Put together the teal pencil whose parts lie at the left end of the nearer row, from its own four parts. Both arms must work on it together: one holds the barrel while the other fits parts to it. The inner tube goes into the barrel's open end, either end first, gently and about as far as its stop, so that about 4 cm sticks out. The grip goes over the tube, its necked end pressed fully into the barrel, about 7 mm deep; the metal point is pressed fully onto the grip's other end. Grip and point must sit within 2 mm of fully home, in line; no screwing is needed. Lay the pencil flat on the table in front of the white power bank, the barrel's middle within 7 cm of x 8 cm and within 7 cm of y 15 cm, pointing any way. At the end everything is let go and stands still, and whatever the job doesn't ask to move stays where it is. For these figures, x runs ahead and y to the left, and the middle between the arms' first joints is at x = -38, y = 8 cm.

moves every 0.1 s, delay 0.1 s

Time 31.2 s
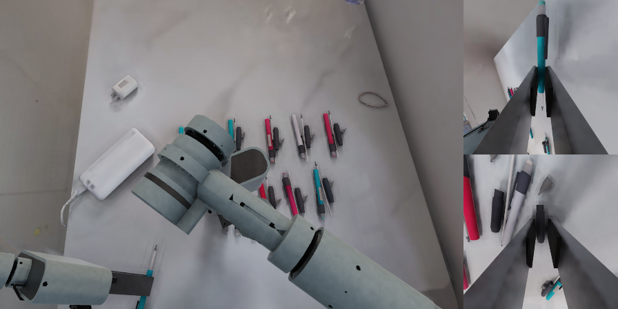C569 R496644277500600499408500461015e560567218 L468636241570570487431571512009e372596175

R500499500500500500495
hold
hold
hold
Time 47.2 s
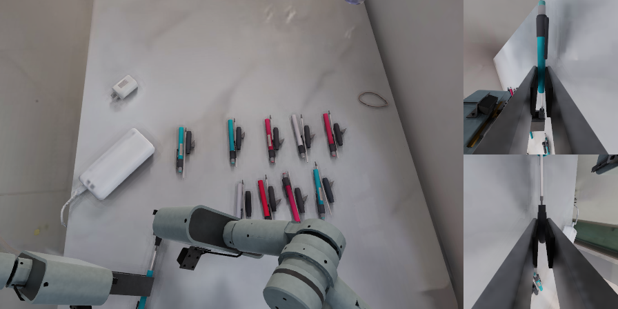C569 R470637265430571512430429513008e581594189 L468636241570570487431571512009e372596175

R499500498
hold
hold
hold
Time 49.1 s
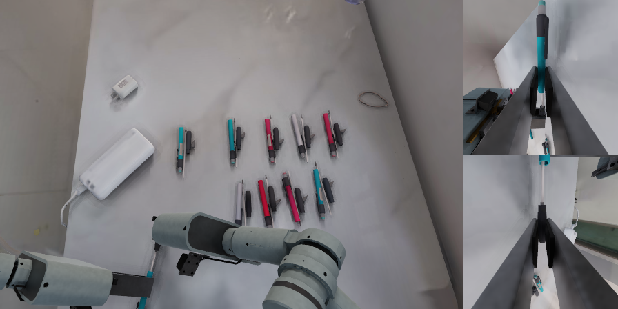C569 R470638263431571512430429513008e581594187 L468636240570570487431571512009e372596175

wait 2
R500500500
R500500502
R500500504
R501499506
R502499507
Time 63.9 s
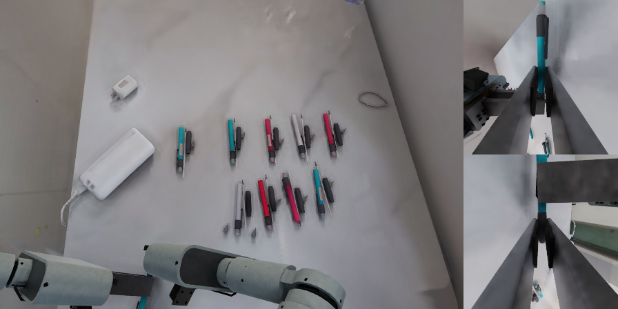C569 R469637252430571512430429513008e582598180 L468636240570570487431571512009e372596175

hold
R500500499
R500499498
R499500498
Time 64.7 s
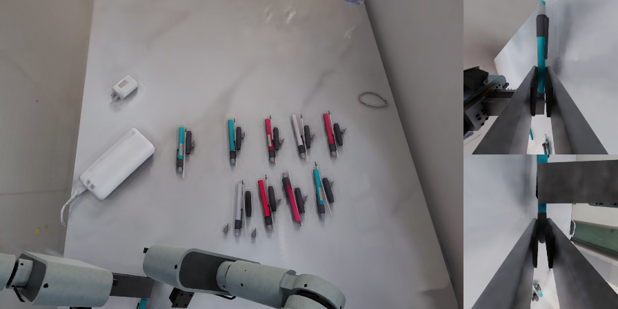C569 R469637252431571513430430513008e582598180 L468636240570570487431571512009e372596175

hold
hold
R499500499500500500509
hold
hold
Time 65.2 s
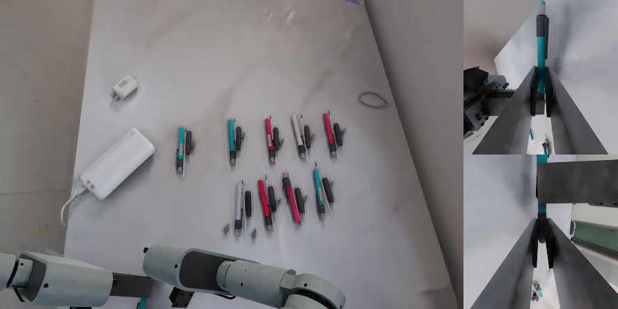C569 R469637252431571512430430513009e582598180 L468636240570570487431571512009e372596175

hold
hold
R501500500500500500514
R501499500500500500512
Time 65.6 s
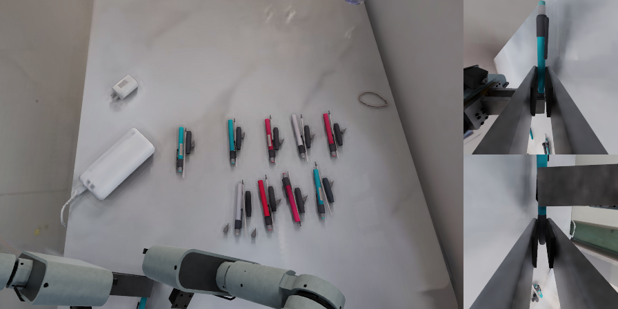C569 R469637251431571512430430513014e582598180 L468636240570570487431571512009e372596175

R504496500500500499509
R508493501500500499506
R518491508499499490500
R527490514497498481500
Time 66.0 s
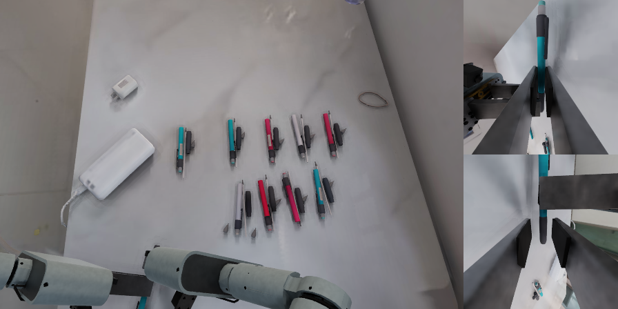C569 R472636251434574510427433513028e582596183 L468636240570570487431571512009e372596175

R534489525497497472500
R541491531496496465500
R539492533496495468500
R536496531497495471500
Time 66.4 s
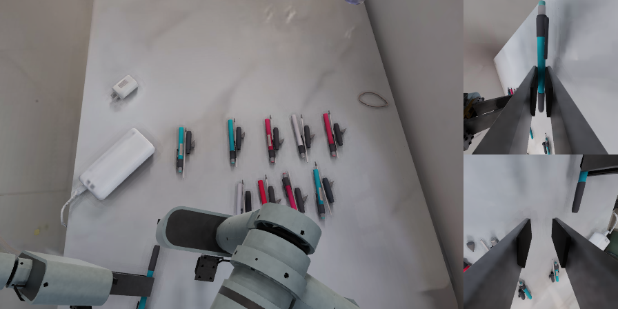C569 R488633261473596503405472511028e575583204 L468636240570570487431571512009e372596175

R526501522498496479500e474470526
R515504514499498488500e482484511
R506504506499499495500
R501503502
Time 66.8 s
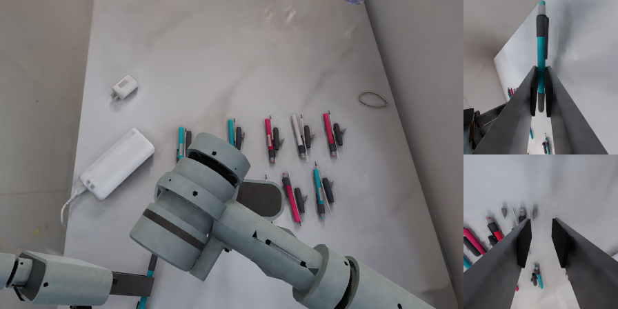C569 R498635269500600499400500507028e566571216 L468636240570570487431571512009e372596175

hold
hold
hold
hold
R500503499500500500486
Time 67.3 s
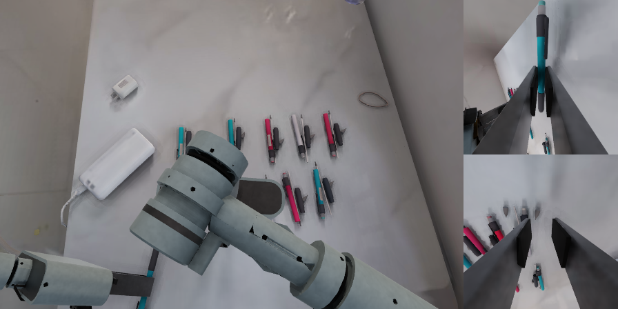C569 R499635269501600499400501507028e565570216 L468636240570570487431571512009e372596175

R500506498500500500486
R501507498500500500495
R501508498
R501507498
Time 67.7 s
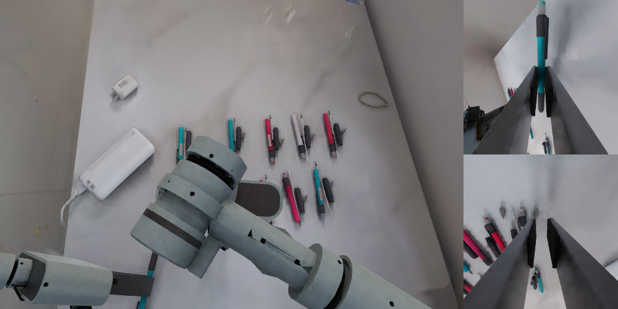C569 R498637269500600499400500507015e565571215 L468636240570570487431571512009e372596175

R501505498
R501504499
R500503500
hold
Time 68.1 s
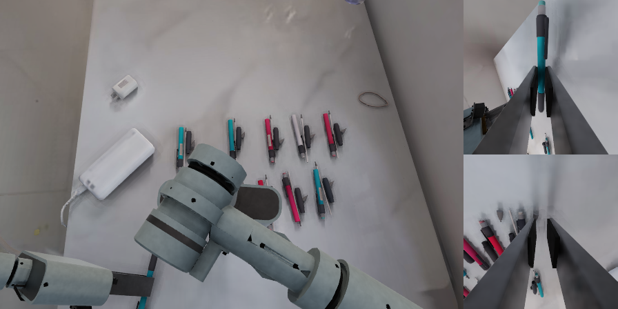C569 R498639268500600499400500507014e566572215 L468636240570570487431571512009e372596175

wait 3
R501501500
R502501499
R502501499
R502502500
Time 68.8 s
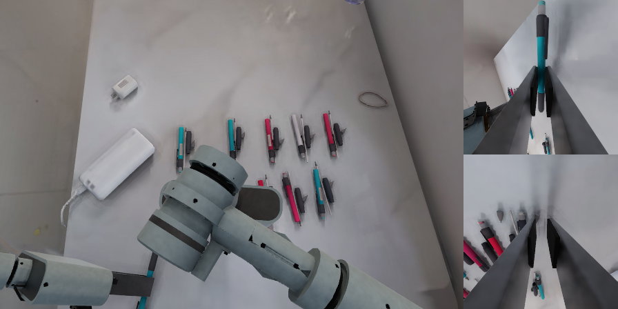C569 R499640268500600499400500507014e566572214 L468636240570570487431571512009e372596175

R502502499
R502502499
R501502500
R501502500
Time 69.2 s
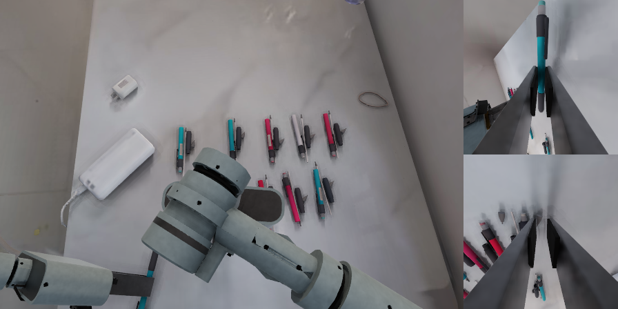C569 R499641268500600499400500507014e566573214 L468636240570570487431571512009e372596175

R501502499e499504496
R501502500e498504496
R500502500
R500502500
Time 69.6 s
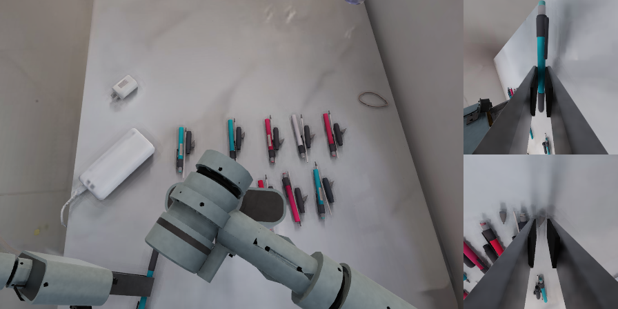C569 R500642268501600499400501506014e566574213 L468636240570570487431571512009e372596175

R500503499
R500503500
R500502500
R500502500
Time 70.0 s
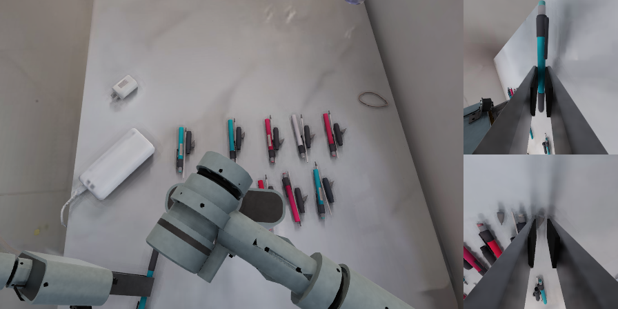C569 R500642268501600499400501507014e566574213 L468636240570570487431571512009e372596175

R500503500
R501503500
R500502500
R500502500
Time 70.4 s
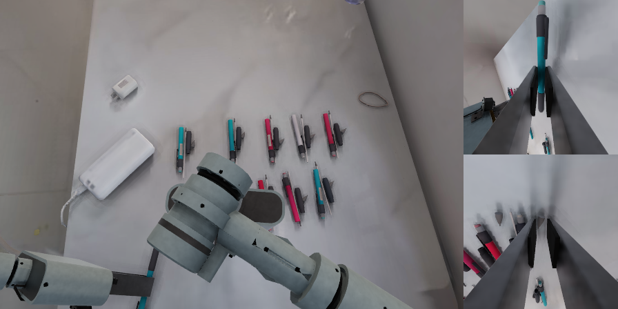C569 R500643268500600499400501507014e566574213 L468636240570570487431571512009e372596175

R500503500
R500500500
R500500500
R500501500
R501499499
R501498499
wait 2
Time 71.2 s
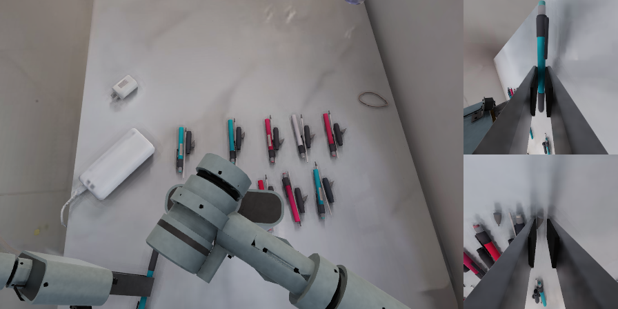C569 R500643268500600499400500507014e566574213 L468636240570570487431571512009e372596175

hold
R500500500500500500494
R500500500500500500494
hold
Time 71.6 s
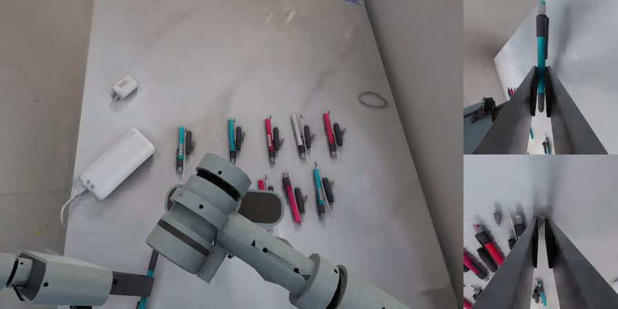C569 R500643268500600499400500507008e566574213 L468636240570570487431571512009e372596175

hold
hold
hold
R500500500500500500493
R500500500500500500494
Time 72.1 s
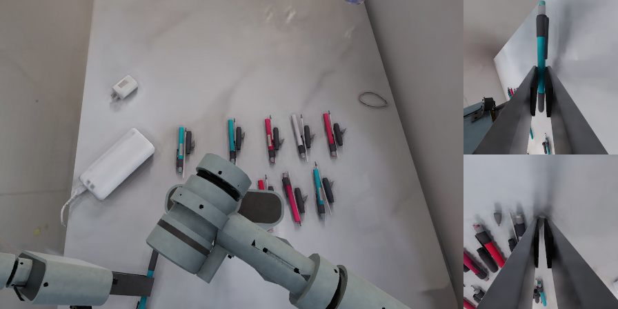C569 R500643268500600499400500507005e566574213 L468636240570570487431571512009e372596175

hold
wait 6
R500498500
R500495500
R495492501501501505497
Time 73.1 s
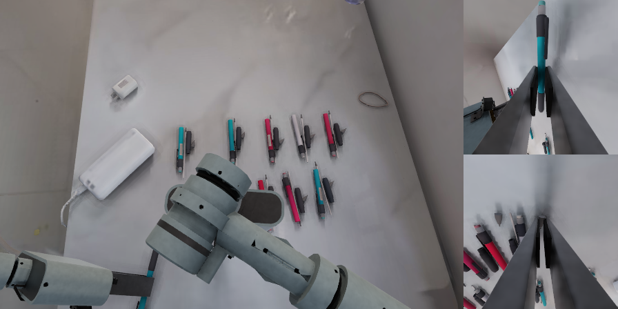C569 R500643267500600499400500506004e567575212 L468636240570570487431571512009e372596175

R491490502501501510497
R485491503501502517497
R479493504502504523497
R479495503503504524497
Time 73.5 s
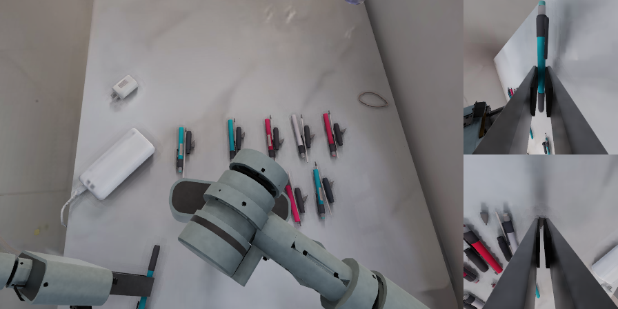C569 R494639269480598501402480509004e572578209 L468636240570570487431571512009e372596175

R479495503503503524497
R479498503503503521497
R478500503502503518497
R477501503502502516497
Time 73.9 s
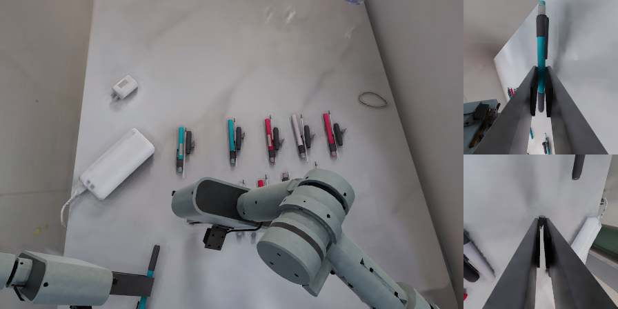C569 R483637271448585507416447512004e578587199 L468636240570570487431571512009e372596175

R477502503502502515497
R480502502501502511497
R483502502501501508497
R486501502501500504497
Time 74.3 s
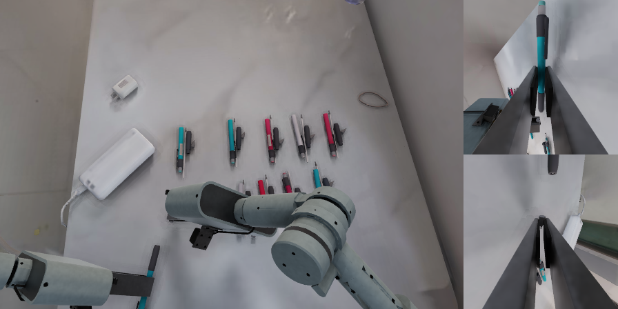C569 R474637272432573511428431512004e577591193 L468636240570570487431571512009e372596175

R490501501
R491499498
R494499496
R498499492e508501498
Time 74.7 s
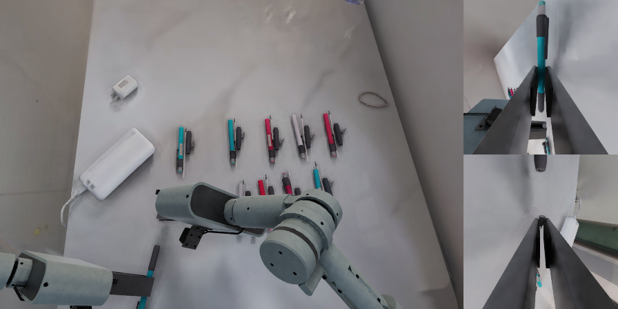C569 R471638272431571511430430512004e575592192 L468636240570570487431571512009e372596175

R500499489e512503496
R502500489
R502499490
R501499492
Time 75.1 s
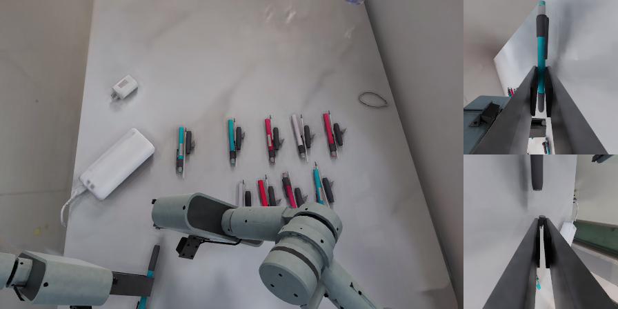C569 R470637268430571511430430512004e578592191 L468636240570570487431571512009e372596175

R501500494
R500500497
R500500498
hold
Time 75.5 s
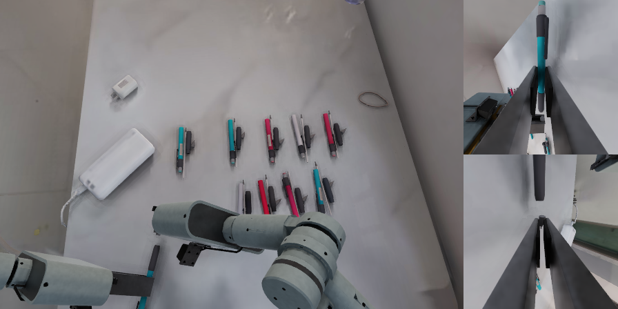C569 R470636266430571511430430512004e578594189 L468636240570570487431571512009e372596175

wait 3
R500501499
R500502497
R500503497
R500503497
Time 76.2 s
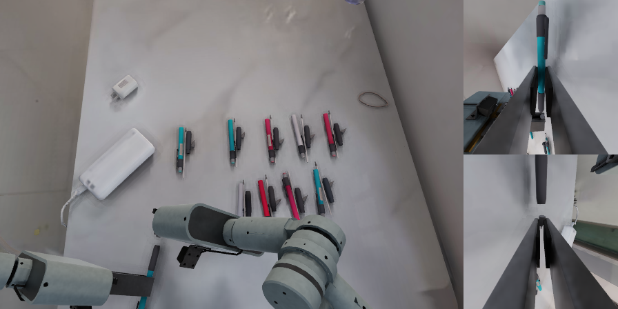C569 R470637265431571511430430512004e579594188 L468636240570570487431571512009e372596175

R500501497
R500500498
R500499498
R501499498
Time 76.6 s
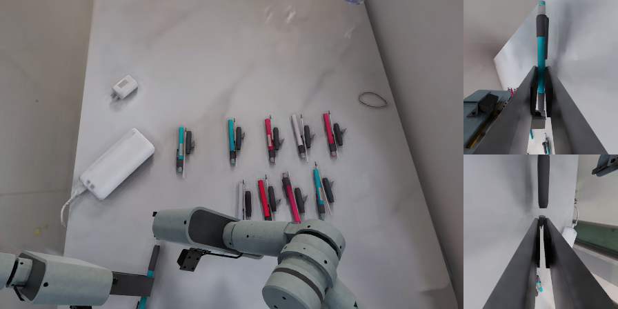C569 R470637264430571511430430512004e579594187 L468636240570570487431571512009e372596175

R500499498
R500499498
hold
hold
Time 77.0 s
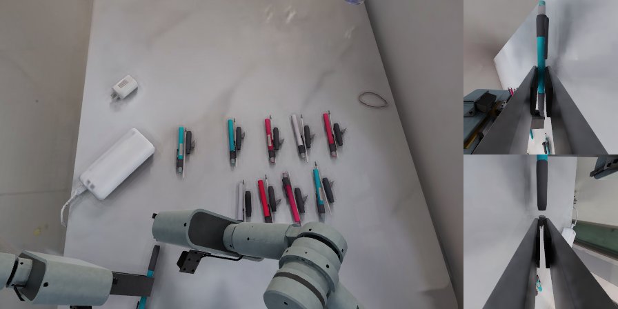C569 R470637263430571511430430512004e579595187 L468636240570570487431571512009e372596175

hold
Re505499501
Re505499501
hold
hold
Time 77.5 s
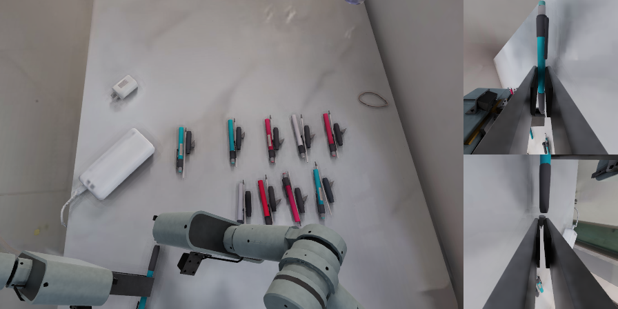C569 R471637263431571511430430512004e580594187 L468636240570570487431571512009e372596175

hold
R501500502
R501500504
R500500505
R499501505
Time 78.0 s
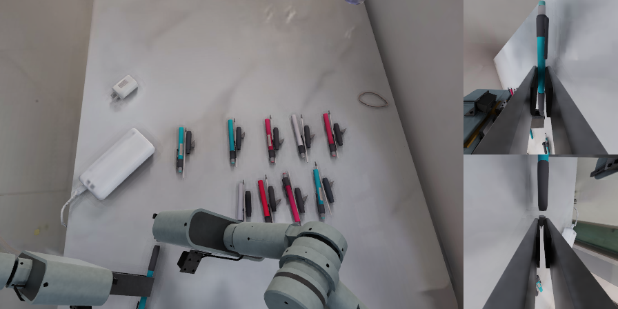C569 R471637263431571511430430512004e580594188 L468636240570570487431571512009e372596175

R498500503
R498501501
hold
R498500500
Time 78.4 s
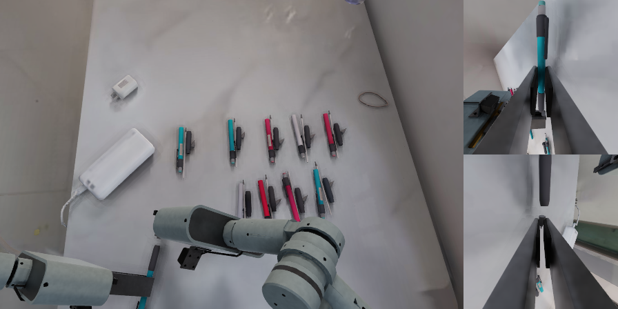C569 R471638265431571511430430512004e580594189 L468636240570570487431571512009e372596175

R499499498
R501499497
R502500497
R502499497
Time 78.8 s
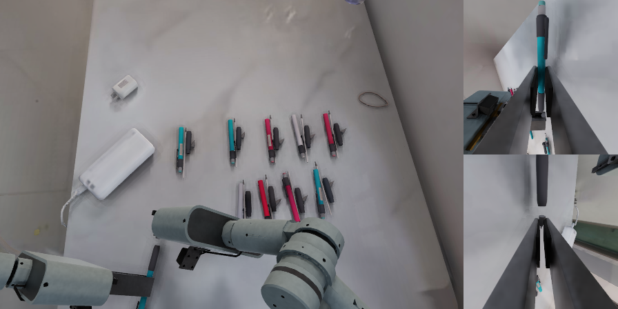C569 R470637264430571511430430512004e579594188 L468636240570570487431571512009e372596175

R501499498
R501499499
hold
R500500499
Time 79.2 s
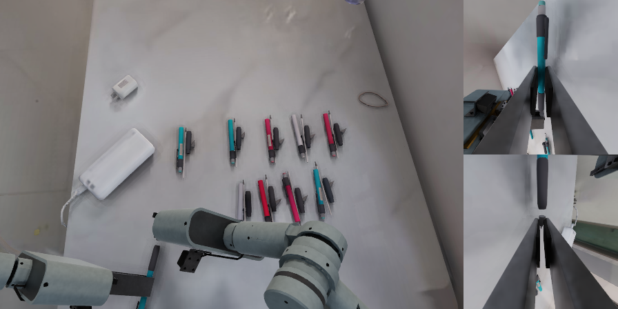C569 R471637264430571511430430512004e580594188 L468636240570570487431571512009e372596175

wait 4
R500499499
R500499498
hold
R500500498
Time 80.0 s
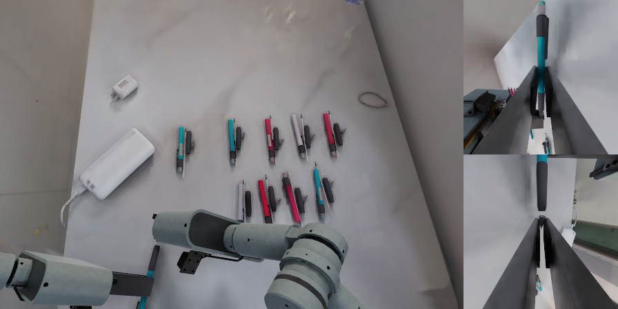C569 R471637263430571511430430512004e580594187 L468636240570570487431571512009e372596175

R500499498
hold
R500500499
R499500498
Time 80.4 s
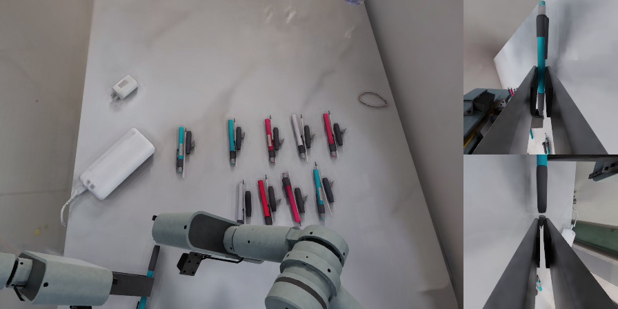C569 R471636263430571511430430512004e580595187 L468636240570570487431571512009e372596175

R499500497
R500500497
R500500497
R499500497
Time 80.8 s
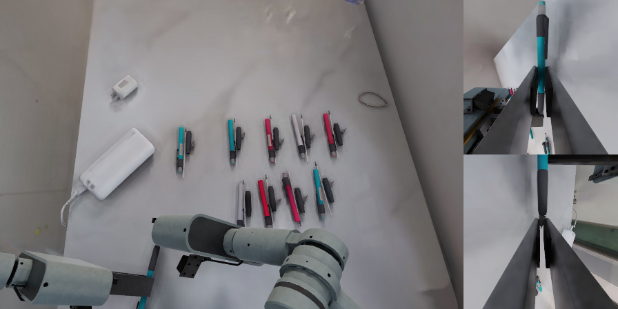C569 R471637262431571512430430512004e580595186 L468636240570570487431571512009e372596175

R499500497
R499500497
R500500498
R500499498
